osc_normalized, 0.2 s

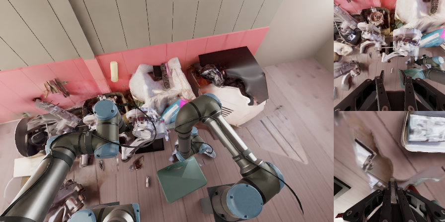R 400 -205 39, -21 15 -97, -59 -81 1, 11. L 380 175 623, 17 3 -99, 17 -99 0, 51. Camera 15 -6 1387, 52 -7 -85, -14 -99 0

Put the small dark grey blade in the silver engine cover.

[0.061, -0.149, 0.159, 0.007, 0.001, 0.171, 0.99, 0.000, 0.000, 0.000, 0.000, 0.000, 0.000, -0.17]
